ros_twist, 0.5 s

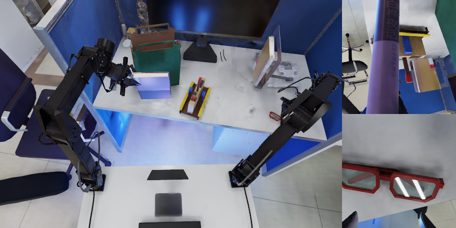R 269 -584 59, -9 15 -98, -61 -79 -6, 58. L 357 109 231, 11 -71 -69, 98 -3 19, 19. Camera -164 0 858, 50 -2 -86, -3 -100 1

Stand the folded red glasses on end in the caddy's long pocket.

right_twist: {linear: {x: -0.032, y: -0.019, z: 0.005}, angular: {x: 0.04, y: 0.05, z: -1.69}}
right_gripper: {position: 0.060}
left_twist: {linear: {x: 0.000, y: 0.000, z: 0.000}, angular: {x: 0.00, y: 0.00, z: 0.00}}
left_gripper: {position: 0.000}
